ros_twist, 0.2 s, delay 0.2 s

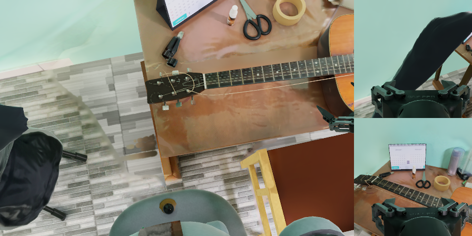R 301 -465 270, 76 29 -58, 36 -93 1, 102. L 303 452 266, 74 -33 -58, -39 -92 1, 102. Camera 133 -38 1245, 19 -4 -98, -21 -98 0

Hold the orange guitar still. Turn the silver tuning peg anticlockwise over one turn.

right_twist: {linear: {x: 0.057, y: 0.079, z: -0.043}, angular: {x: -0.17, y: 0.10, z: 0.44}}
right_gripper: {position: 0.069}
left_twist: {linear: {x: -0.057, y: -0.115, z: -0.051}, angular: {x: 0.34, y: 0.26, z: -0.32}}
left_gripper: {position: 0.050}
